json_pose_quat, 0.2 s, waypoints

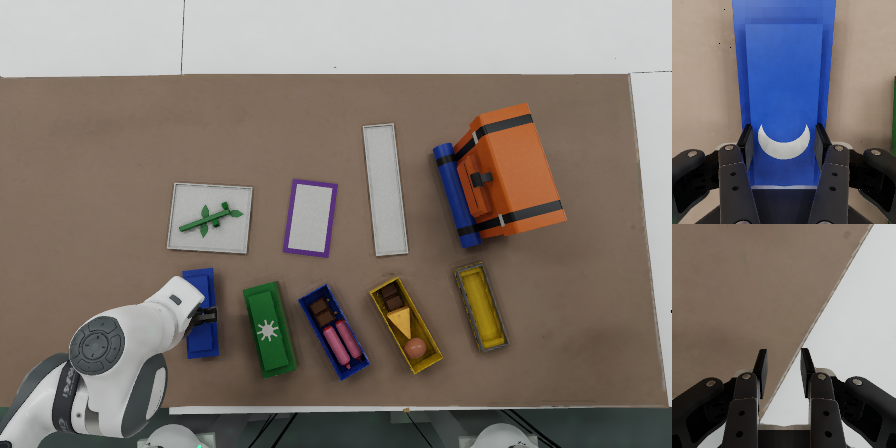R 367 -660 165, 10 -11 -99, 47 -87 14, 32. L 356 302 48, 0 1 -100, 11 -99 -1, 50. Camera 450 -11 870, 12 1 -99, -1 -100 -1
{"right": {"position": [0.367, -0.660, 0.165], "rotation": [0.065, 0.967, 0.243, 0.034], "gripper": 0.032}, "left": {"position": [0.356, 0.302, 0.048], "rotation": [0.004, -0.999, -0.053, 0.002], "gripper": 0.050}}

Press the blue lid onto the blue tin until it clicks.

{"right": {"position": [0.375, -0.671, 0.162], "rotation": [0.068, 0.968, 0.241, 0.022]}, "left": {"position": [0.345, 0.282, 0.098], "rotation": [-0.015, -0.997, -0.079, -0.013], "gripper": 0.010}}
